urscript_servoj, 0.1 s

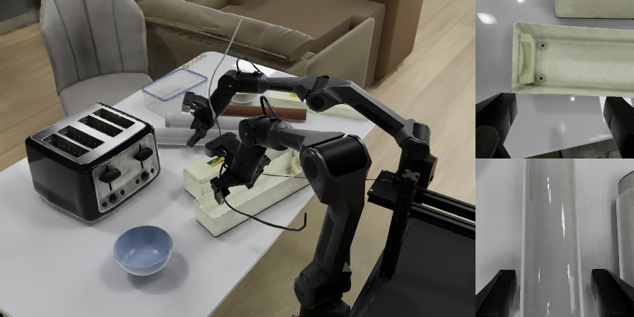R joints 16 151 -142 9 51 -14, 599 -97 28, 46 26 -85, 49 -87 0, 58. L joints -28 90 -61 6 48 -20, 294 144 125, 33 -10 -94, -29 -96 0, 71. Camera -233 948 939, 43 -67 -60, -84 -54 0
servoj([0.2793, 2.6290, -2.4746, 0.1492, 0.8836, -0.2420]) # right
rq_move(88) # right
servoj([-0.4943, 1.5730, -1.0634, 0.1108, 0.8439, -0.3470]) # left
rq_move(50) # left

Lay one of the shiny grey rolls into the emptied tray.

servoj([0.2776, 2.6241, -2.4573, 0.1544, 0.8723, -0.2490]) # right
rq_move(51) # left
